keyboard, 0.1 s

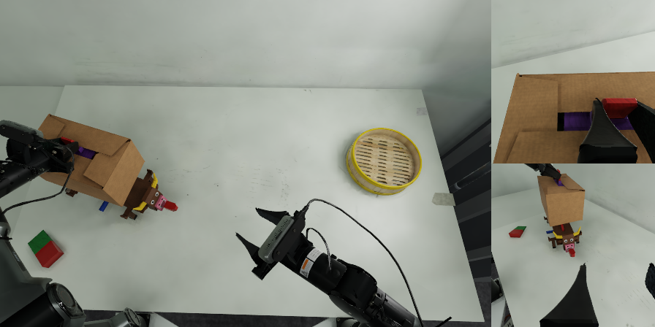R 4 612 148, -73 37 57, 62 0 79, 60. L -437 635 351, 27 57 78, 94 2 -34, 30. Camera 943, -1 91 43, 100 2 0

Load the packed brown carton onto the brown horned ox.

L> d1 f5 s1 x30
